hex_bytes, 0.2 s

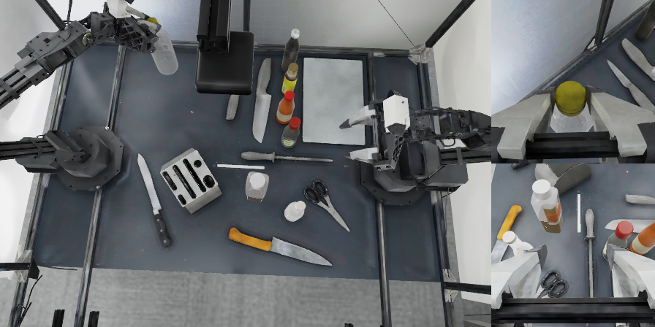R 230 739 257, -81 58 3, 4 0 100, 62. L -238 739 566, 54 60 59, 73 1 -68, 30. Camera 1037, 0 96 26, 100 0 0

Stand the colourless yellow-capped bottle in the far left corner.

8008008008008008000007936D58308A97EF78AFFF
